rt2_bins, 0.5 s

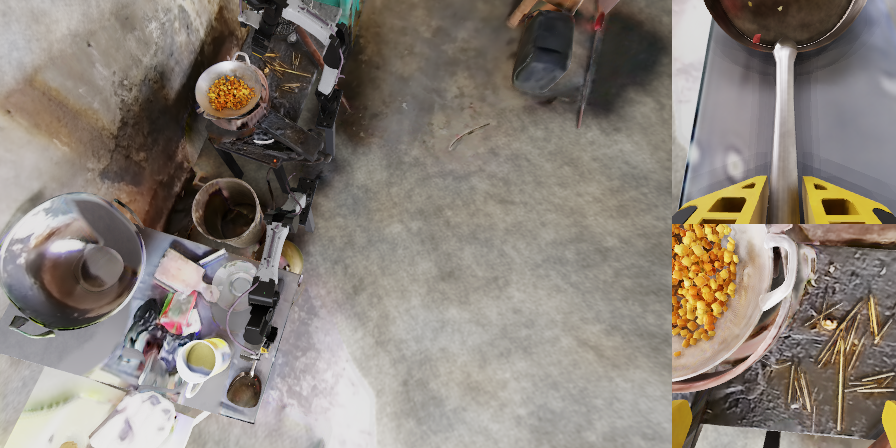R 277 -271 300, 43 0 -90, 1 -100 0, 94. L -36 818 231, 1 69 -72, 100 -2 -1, 16. Camera -253 660 1458, 6 -24 -97, -97 -24 0

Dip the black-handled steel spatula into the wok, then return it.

0 128 128 128 128 128 128 0 128 128 128 128 128 128 255
